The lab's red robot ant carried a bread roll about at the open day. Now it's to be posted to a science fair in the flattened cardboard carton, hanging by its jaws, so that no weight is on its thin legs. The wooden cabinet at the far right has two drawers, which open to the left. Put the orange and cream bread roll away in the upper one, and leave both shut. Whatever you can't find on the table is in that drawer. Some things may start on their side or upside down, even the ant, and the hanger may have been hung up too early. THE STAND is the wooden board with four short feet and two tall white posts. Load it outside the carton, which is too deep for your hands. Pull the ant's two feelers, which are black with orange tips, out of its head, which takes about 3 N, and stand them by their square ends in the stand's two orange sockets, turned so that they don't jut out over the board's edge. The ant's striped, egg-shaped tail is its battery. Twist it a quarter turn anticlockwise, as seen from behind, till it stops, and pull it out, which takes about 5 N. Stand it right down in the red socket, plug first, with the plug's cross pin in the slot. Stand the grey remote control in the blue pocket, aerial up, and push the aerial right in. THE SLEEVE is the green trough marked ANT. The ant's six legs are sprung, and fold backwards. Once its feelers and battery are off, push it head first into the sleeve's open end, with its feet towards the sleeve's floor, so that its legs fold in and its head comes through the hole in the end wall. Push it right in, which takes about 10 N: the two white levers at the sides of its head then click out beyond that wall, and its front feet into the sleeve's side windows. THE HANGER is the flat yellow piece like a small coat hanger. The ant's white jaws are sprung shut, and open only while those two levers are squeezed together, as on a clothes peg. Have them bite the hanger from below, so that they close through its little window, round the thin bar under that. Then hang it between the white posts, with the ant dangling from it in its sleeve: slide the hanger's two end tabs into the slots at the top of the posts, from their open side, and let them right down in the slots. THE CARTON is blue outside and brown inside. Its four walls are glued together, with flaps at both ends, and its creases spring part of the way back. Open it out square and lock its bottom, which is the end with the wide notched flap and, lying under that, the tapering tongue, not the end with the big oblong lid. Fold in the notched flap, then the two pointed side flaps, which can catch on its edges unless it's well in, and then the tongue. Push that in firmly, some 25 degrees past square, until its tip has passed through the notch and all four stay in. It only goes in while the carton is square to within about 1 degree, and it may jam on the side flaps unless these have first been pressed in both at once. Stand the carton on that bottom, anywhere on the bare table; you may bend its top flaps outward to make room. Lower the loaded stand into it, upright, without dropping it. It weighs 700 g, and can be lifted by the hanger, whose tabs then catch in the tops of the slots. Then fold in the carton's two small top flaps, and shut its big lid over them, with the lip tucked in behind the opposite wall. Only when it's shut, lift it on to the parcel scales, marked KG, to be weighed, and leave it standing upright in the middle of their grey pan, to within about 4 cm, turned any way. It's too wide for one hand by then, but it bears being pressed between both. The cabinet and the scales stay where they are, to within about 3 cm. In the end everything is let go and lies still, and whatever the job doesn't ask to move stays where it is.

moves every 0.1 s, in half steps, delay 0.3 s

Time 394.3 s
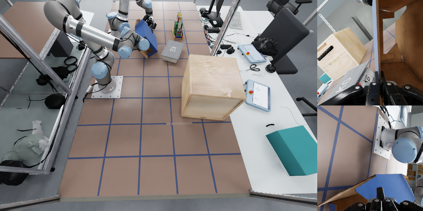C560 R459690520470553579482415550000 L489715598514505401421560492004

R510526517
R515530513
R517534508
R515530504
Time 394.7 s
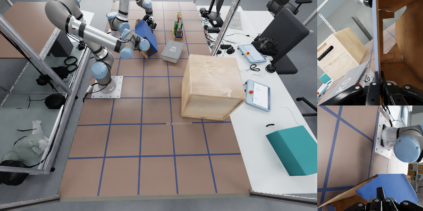C560 R459693524470553579482415550000 L489715598514505401421560492004

R517534503
R520536504
R515532504
R516534506
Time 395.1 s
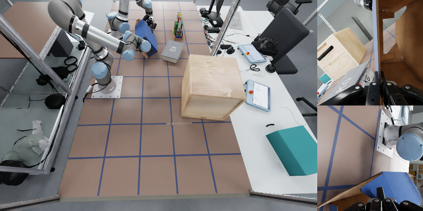C560 R461697525470553579482415550000 L489715598514505401421560492004

R515536508
R512532507
R514532511
R514534516
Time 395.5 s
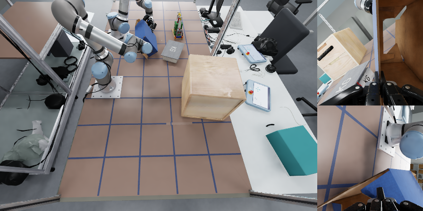C560 R463701525470553579482415550000 L489715598514505401421560492004

R511530515
R512530521
R512530525
R510526522
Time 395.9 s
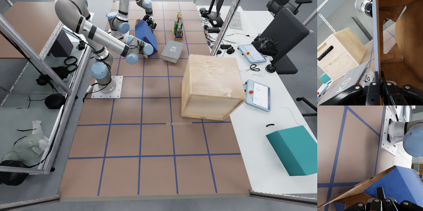C560 R465704527470553579482415550000 L489715598514505401421560492004

R510524526
R510524531
R508520527
R506518531
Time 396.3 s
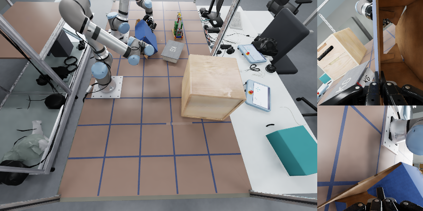C560 R466708529470553579482415550000 L489715598514505401421560492004

R506516532
R505514533
R505512533
R503510534
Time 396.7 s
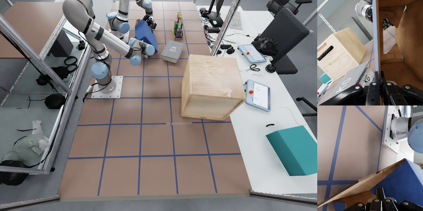C560 R467710533470553579482415550000 L489715598514505401421560492004

R502508532
R501506526
R501504517
R504496500
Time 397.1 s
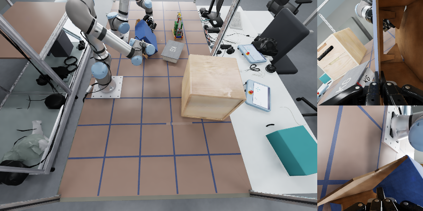C560 R468711536470553579482415550000 L489715598514505401421560492004

R508490485
R512482474
R515478466
R515476462
